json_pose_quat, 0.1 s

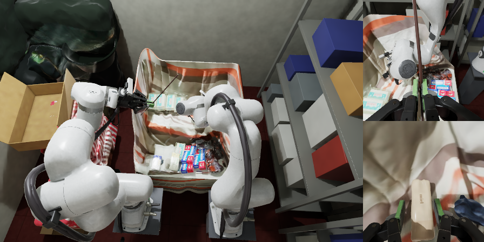R 639 -128 31, 54 -46 -70, -66 -75 0, 52. L 387 167 402, 15 -89 -43, -99 -16 0, 9. Camera -193 -9 1240, 51 3 -86, 5 -100 0
{"right": {"position": [0.639, -0.128, 0.031], "rotation": [0.132, 0.865, -0.324, 0.361], "gripper": 0.052}, "left": {"position": [0.387, 0.167, 0.402], "rotation": [0.346, 0.644, -0.547, 0.408], "gripper": 0.009}}

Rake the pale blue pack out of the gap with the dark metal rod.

{"right": {"position": [0.618, -0.117, 0.076], "rotation": [0.133, 0.869, -0.320, 0.354]}, "left": {"rotation": [0.345, 0.645, -0.547, 0.408], "gripper": 0.000}}
